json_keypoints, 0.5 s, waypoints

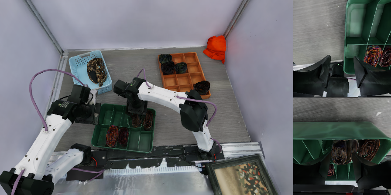R 198 40 86, 8 -2 -100, -17 -99 1, 53. L 164 261 129, 31 -6 -95, -15 -99 1, 54. Camera -104 8 873, 46 -3 -89, -5 -100 1
{"right": {"points": [188.7, 42.5, 205.6, 204.2, 76.4, 85.8, 192.0, 4.1, 86.2]}, "left": {"points": [125.9, 268.1, 242.6, 157.8, 224.6, 129.2, 169.2, 298.2, 128.6]}}

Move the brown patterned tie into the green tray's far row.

{"right": {"points": [204.2, 24.3, 256.7, 222.6, 58.8, 137.3, 211.5, -14.4, 137.4]}, "left": {"points": [111.9, 196.0, 242.5, 115.0, 156.8, 123.0, 125.9, 231.5, 122.6]}}
